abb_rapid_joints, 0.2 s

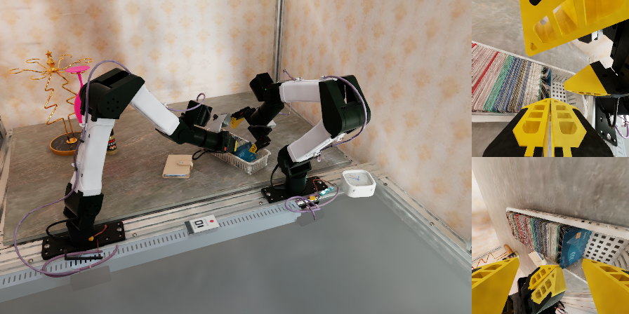R joints 10 49 30 -38 -16 77, 212 -219 92, 46 36 -81, -74 -35 -58, 90. L joints -60 113 60 21 14 -20, 198 -178 71, 15 -85 -51, -82 -39 41, 0. Camera -795 183 694, 79 -29 -53, -35 -94 0
T_ROB_R: MoveAbsJ [9.9,49.4,30.1,-38.0,-15.8,77.1], vmax, fine, tool0;
T_ROB_R: g_MoveTo 90.0;
T_ROB_L: MoveAbsJ [-59.6,113.1,60.4,21.2,14.4,-20.2], vmax, fine, tool0;
T_ROB_L: g_MoveTo 0.2;

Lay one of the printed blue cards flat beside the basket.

T_ROB_R: MoveAbsJ [10.2,47.2,30.1,-37.9,-15.6,77.3], vmax, fine, tool0;
T_ROB_L: MoveAbsJ [-58.0,108.8,63.1,14.8,15.8,-19.1], vmax, fine, tool0;
T_ROB_L: g_MoveTo 0.0;
